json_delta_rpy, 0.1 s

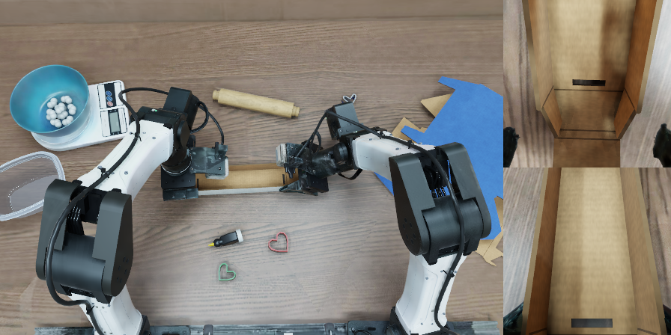R 337 -45 16, -5 75 -66, 100 5 -2, 55. L 332 169 47, 0 0 -100, -100 -7 0, 81. Camera 26 22 900, 36 0 -93, -2 -100 -1

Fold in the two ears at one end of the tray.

{"right": {"grip": 0.57}, "left": {"rotation": {"roll": 0.0, "pitch": -0.3, "yaw": 0.1}, "grip": 0.88}}
